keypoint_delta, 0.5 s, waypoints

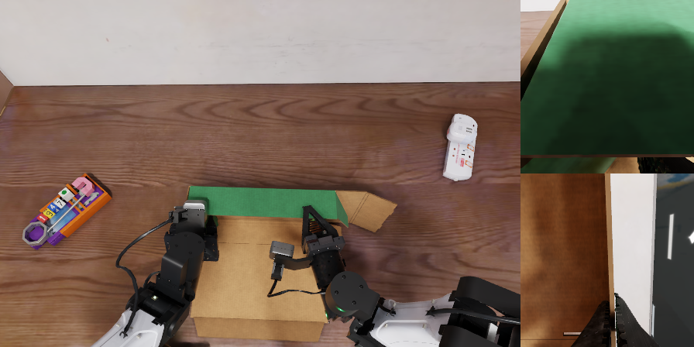R 90 647 280, -23 1 97, 0 -100 1, 3. L -137 717 298, 5 44 90, 100 1 -5, 41. Camera 818, -1 87 50, 100 1 0

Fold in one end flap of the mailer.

R500500500499495499499504499 L484491503453489509534490503
